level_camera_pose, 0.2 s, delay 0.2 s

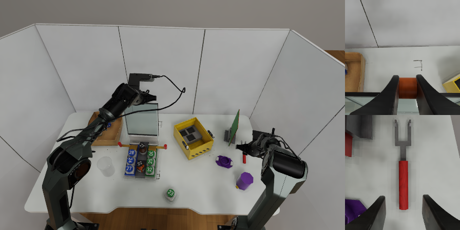R 412 844 474, 8 94 33, 97 0 -23, 40. L -136 577 594, 3 73 68, 100 0 -4, 18. Camera 923, 1 76 65, 100 -2 0
R603711369508594533597500477040 L466644399503573568600500496018

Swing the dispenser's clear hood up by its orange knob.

L466645401503572569600500495000
